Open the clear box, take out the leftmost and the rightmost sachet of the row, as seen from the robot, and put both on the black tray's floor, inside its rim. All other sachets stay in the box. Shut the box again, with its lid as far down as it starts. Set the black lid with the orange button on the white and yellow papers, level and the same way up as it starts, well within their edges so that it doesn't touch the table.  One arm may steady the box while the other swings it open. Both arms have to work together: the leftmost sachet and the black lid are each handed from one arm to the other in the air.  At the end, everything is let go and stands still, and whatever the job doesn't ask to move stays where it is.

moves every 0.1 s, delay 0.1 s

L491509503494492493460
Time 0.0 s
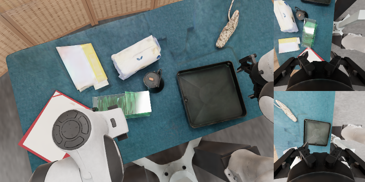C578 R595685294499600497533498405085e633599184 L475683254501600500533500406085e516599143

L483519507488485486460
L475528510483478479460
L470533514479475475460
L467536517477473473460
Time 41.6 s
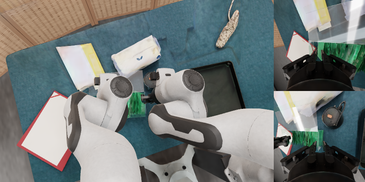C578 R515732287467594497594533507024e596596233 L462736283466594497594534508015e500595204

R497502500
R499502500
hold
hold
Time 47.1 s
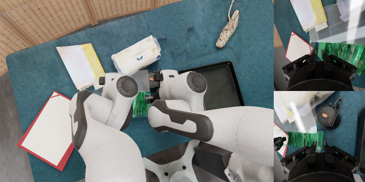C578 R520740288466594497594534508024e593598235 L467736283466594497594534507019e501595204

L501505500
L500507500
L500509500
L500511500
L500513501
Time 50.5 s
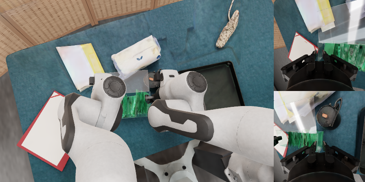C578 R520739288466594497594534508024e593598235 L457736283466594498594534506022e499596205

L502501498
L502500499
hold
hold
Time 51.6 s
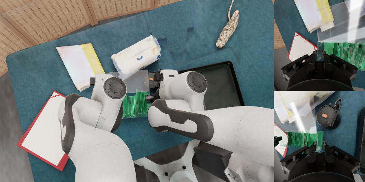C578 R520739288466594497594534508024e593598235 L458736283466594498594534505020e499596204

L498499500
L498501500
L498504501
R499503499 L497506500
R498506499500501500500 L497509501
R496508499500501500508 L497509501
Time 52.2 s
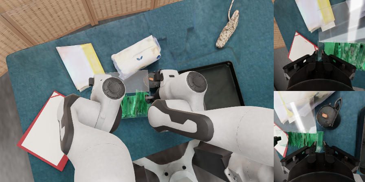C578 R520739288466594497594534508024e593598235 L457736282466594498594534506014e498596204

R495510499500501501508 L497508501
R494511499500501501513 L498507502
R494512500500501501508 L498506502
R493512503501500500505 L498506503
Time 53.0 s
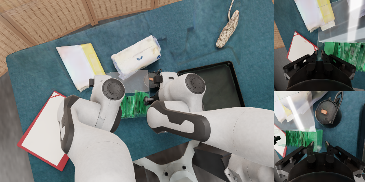C578 R519742286467594496594533506043e591599236 L457737282466594498594534506014e498596206

R489512508503500501506 L497500503
R490512508503500501500 L498498503
R490512508503499501500 L499498502
R491511508503499501500
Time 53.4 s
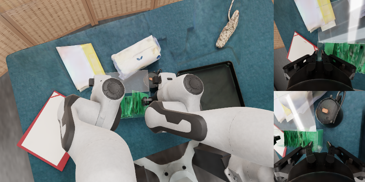C578 R518743285467594495594533505053e590600236 L457738283466594498594534506014e499596207

R492510509503500501500
R493509509503500501500
R493508509503500501500
R494507509503500501500
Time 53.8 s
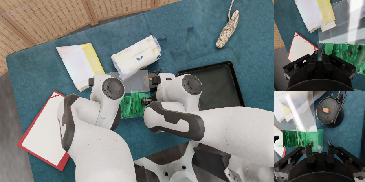C578 R518744285467594495594533506053e589600237 L456738283466594498594534506014e499596207

R494507509503500501500
R495507507
R496506505
R498504504
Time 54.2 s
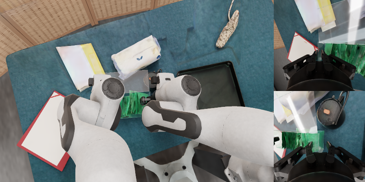C578 R517745287466594497594534506053e587601237 L456738283466594498594534506014e499596207

R499501502
hold
R501497500
R501497499
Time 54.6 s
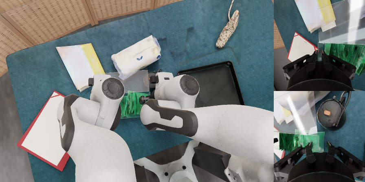C578 R516746288466594498594534506053e586602239 L456738283466594498594534506014e499596207

R501497498
R501497498
R501497498
R501497498
R501497499
R501497499
R501498499
R502499498
R502500498
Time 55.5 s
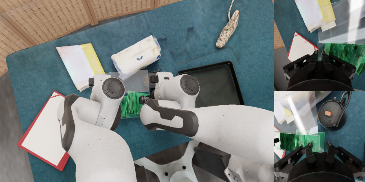C578 R515746288466594498594534507053e586602238 L456738283466594498594534506014e499596207

R503500498
R502500498
R502500498
hold
hold
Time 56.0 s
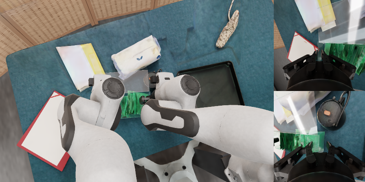C578 R516746288466594498594534506053e586602238 L456738283466594498594534506014e499596207

hold
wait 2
R498502500500500500507
R498504500499500500507
R497505500499500500513
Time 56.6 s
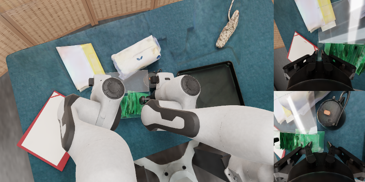C578 R516746287466594498594534507058e586602238 L457738283466594498594534506014e499596207

R496507501500500500508
R496509501500500500505
R495510502
R495512503
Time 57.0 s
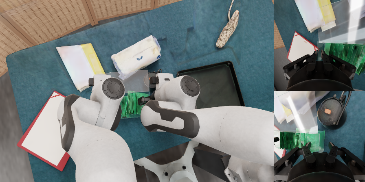C578 R516746286466594497594534506068e586602238 L457738283466594498594534506014e499596207

R495513505
R495512506
R495511507
R495510507
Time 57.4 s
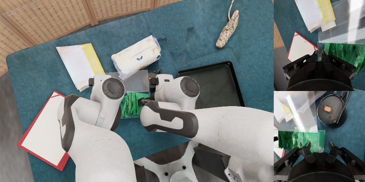C578 R516747285466594497594534506068e586602238 L457738283466594498594534506014e499596207

R494509508
R494509508
R495508507
R496507505
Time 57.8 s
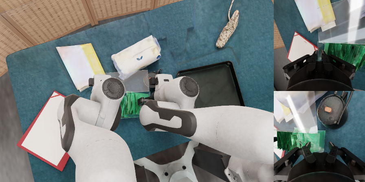C578 R515748286466594497594534507068e585603239 L457738283466594498594534506014e499596207

R498504503
R499502501
hold
hold
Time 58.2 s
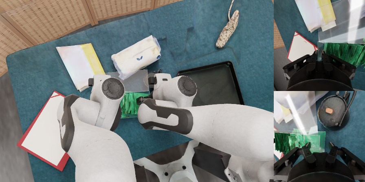C578 R514749287466594498594534507068e584604240 L456738283466594498594534507014e499596206

hold
R503497500
R506494500
R509489501
R511484501
R516471501 L502494501
R521457499 L504488501
R524447497498500502477 L506483501500500499489
R525441492496499505477 L507479501500500499489
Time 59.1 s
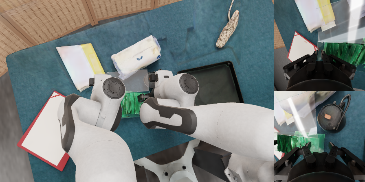C578 R516745291466594500594534508066e587602239 L457737283466594497594534506013e499596205

R524442490493497514481 L509484501501500494491
R523445491492496522491 L510490501501500489500
R522450494491493530500 L511496500501501484500
R519453498490492535500 L510500499501501482500
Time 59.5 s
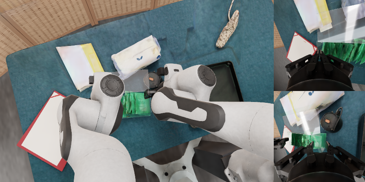C578 R519732292454589496588546507045e598596235 L460733283472596498596528507003e498595201

R516453500491491539500 L508502500502501482497
R513453501491491541500 L507502501502501482497
R511453500492491541500 L503501501502501488498
R509453499492491541500 L500500501502501494499
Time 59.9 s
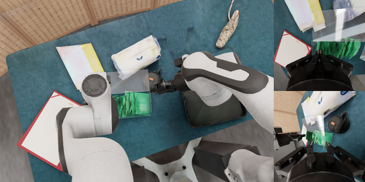C578 R523721296426566485566575508045e606594236 L464733283491600498599509508001e498594201

R508454499491491541500 L497500502
R507457499491491541500 L497500502
R506459502491491541500 L497500502
R505461506491491541500 L496499501
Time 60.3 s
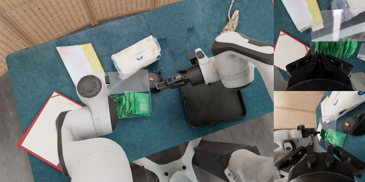C578 R526708297408531475530595505045e608596242 L465733283494600499600506508001e498594201

R503473504493493530500 L495499501
R501484501495495518500 L496499502
R500491497497497509500 L497499502
R498488493498497506500 L499500503
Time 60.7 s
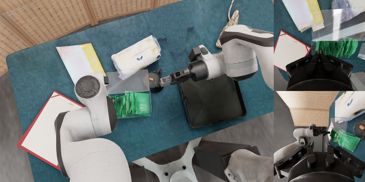C578 R527704301405505470504600501045e604601254 L464733283495600499600505507001e497594200

R499485491498497505500 L500500503
R500484491498498504500 L500500503
R501488492499498503500
R502492493
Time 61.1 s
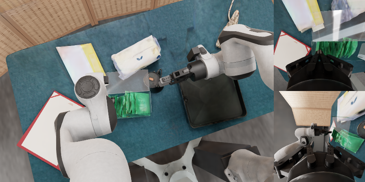C578 R526702300405501469501600501045e603602255 L464733283495600500600505507001e497594200

R502494495
R502496495
R502498495
R502499495
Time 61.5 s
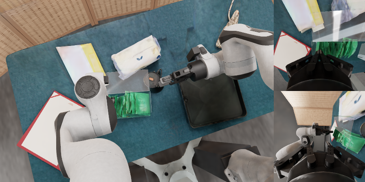C578 R526700300405499468499600500045e603602255 L464733284495600500600505507001e497594200

R502500496
R502501498
R502502500
R501502500
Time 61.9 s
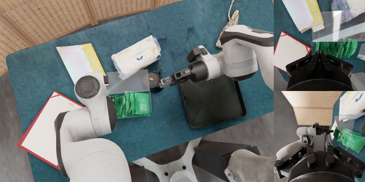C578 R526700298405499468499600500045e604601254 L464733284495600500600505507001e497594200

R500502500
R500502501
R500502501
R500502501
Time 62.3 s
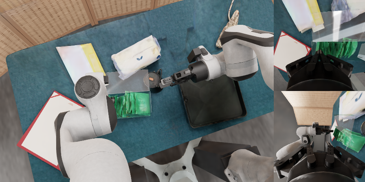C578 R527700298405499468499600500045e604601254 L464733284495600500600505507001e497594200

R500501502
R499501502
R499501502
hold
hold
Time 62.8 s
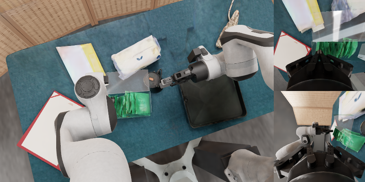C578 R527700298405500468500600500045e604601254 L464733284494600500600505507001e497594201

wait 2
L501504500
L501508500
L501512500
L502515500500499500499
L502512500
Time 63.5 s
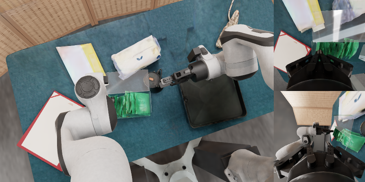C578 R527700299405500468500600500045e604601254 L464735284495600500599505509001e497595202

L502508500
L503504500
L503503500
L503503500
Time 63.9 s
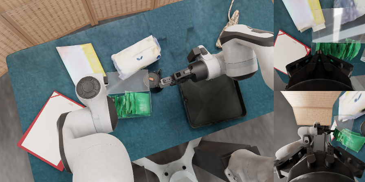C578 R527700299405500468500600500045e604601254 L464737284495600500599506510001e498596204

L502503500
L503503499
L503503499499501501499
L504503499499501502514
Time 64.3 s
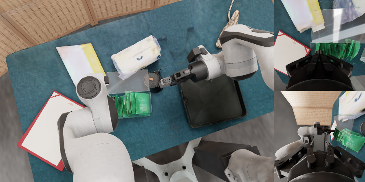C578 R526700298405500467500600500045e604601254 L464737284495600500599505509001e498596204

L505503499499501502507
L506504498499500503511
L505503498499500504500
L503502497499499504510
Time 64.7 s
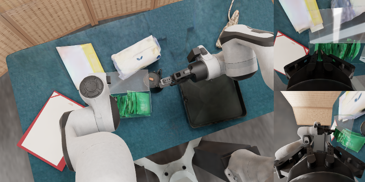C578 R526700298405500467500600500045e604601254 L466737285494600500600506507012e498596205

L503502497499498504506
L503502497500498504511
L503501497500498504507
L503501496500498504505
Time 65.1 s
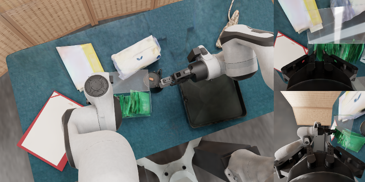C578 R527700299405500468500600500045e604601254 L467738285491600499599509507024e499596206

L503501496500498504500
L502501495500498503500
L501500495
L500500495
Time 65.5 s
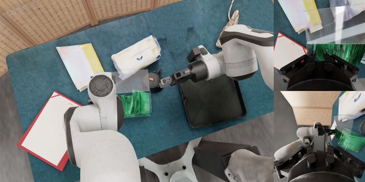C578 R527700299405500468500600500045e604602254 L468738285489599499599511507026e499596206

L500500495
L499500495
L499500495
L499500495
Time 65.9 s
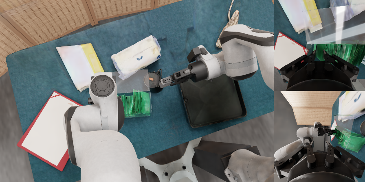C578 R527700299405500468500600500045e604602254 L468738285488599500599512507026e499596206

L499499495
L499499495
L499499496
L500499496
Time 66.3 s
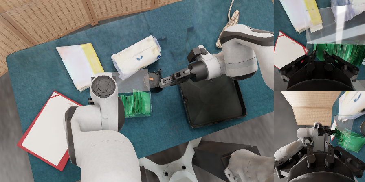C578 R527700299405500468500600500045e604602254 L468739285487599500599513508026e499596206

L500499496
L500499497
hold
hold
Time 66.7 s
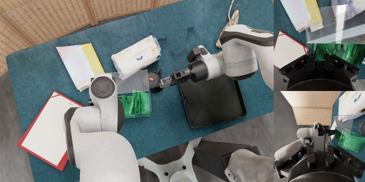C578 R527700299405500468500600500045e604602254 L468739284488599499599512509026e499596205

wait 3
L500499501
L499499502
L498498502
L497498503
L497498503
L497498503
L497494503
L497491503
L497488503
L497485503
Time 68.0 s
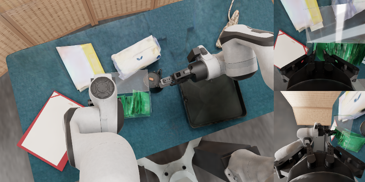C578 R527700299405500468500600500045e604602254 L468738283488599499599512509026e499596204

L498486504
L498489505
L495492505500500503494
L492494504500500506494
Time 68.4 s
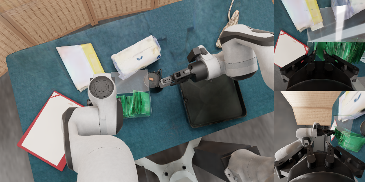C578 R527700299405500468500600500045e604602254 L467736283488599499599512508026e499595202

L489495503500500509500
L489496503500499510500
L493496504500499507500
L497496504500499504500
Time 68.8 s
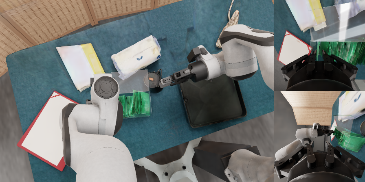C578 R527700299405500468500600500045e604602254 L465736282481598498598519507021e498595202

L499497505
L499497505
L499497506
L499497506
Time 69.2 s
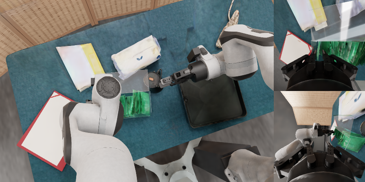C578 R527700299405500468500600500045e604602254 L464736282478598498597522507021e498595202

L500497506
L499497505
L499498503
L499499502
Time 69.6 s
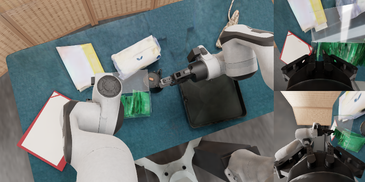C578 R527700299405500468500600500045e604602254 L464735283478597498597522507021e499595202

hold
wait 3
L500505499
L499509498
L499512498
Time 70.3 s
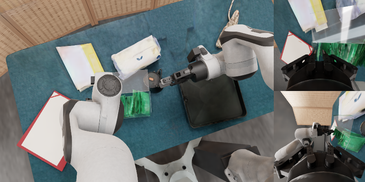C578 R527700299405500468500600500045e604602254 L464735284478597498597523508021e499595202

L499514499
L499515500
L499515502
L499512503
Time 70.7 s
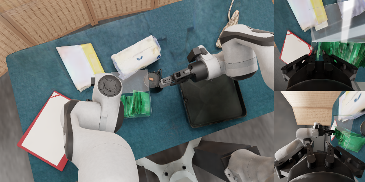C578 R527700299405500468500600500045e604602254 L464737282477597496597523507021e499596204

L500509503
L500506503
L500504503503499499500
L500503504503499499500
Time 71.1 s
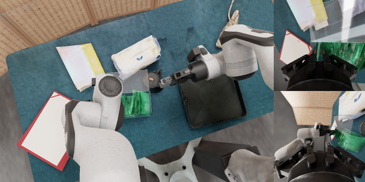C578 R527700299405500468500600500045e604602254 L464739282477597496597524507021e499596206

L500503503503499499500
L500503502
L500503500
L501503499
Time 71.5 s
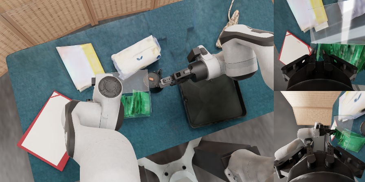C578 R527700299405500468500600500045e604602254 L463739284477597498597523508021e499596207

L501502498
L502501498
L502500499
hold
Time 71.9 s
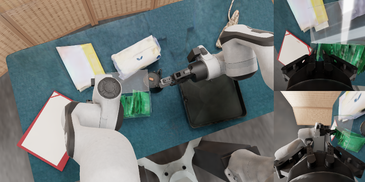C578 R527700299405500468500600500045e604602254 L463740283477597498597523509021e499597207

hold
hold
hold
hold
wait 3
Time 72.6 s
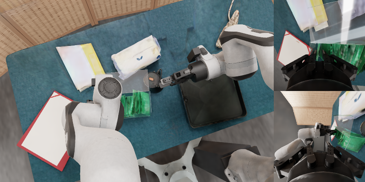C578 R527700299405500468500600500045e604602254 L464740283477597498597523509021e499597207

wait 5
L500498500500501500479
L500499500500501500479
L500499499500501500482
L500500499500500500491
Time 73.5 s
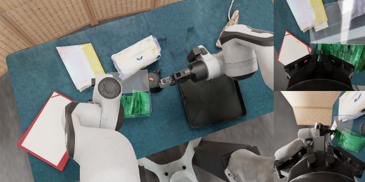C578 R527700299405500468500600500045e604602254 L464740283478597498597523508006e499596207

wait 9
L501492498
L503485496
L506476494
L507470493
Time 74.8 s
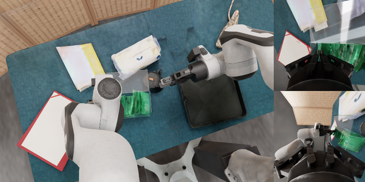C578 R527700299405500468500600500045e604602254 L464738283478598499597522508004e499596205

L509463493
L511459494
L512457495
L513456496
